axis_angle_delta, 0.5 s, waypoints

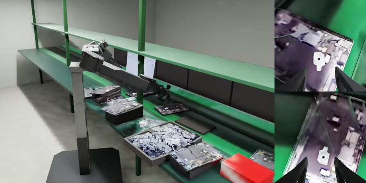R 576 42 79, 45 31 -84, 58 -82 0, 45. L 339 434 73, 56 -38 -74, -57 -83 0, 45. Camera 95 -1756 842, 13 93 -34, 99 -13 0

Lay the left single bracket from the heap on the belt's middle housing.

right position: 0.1 0.1 0.2; rotation: 0.49 -0.28 -0.82 0.4; gripper: 4.6
left position: 0.0 0.0 0.0; gripper: 4.6
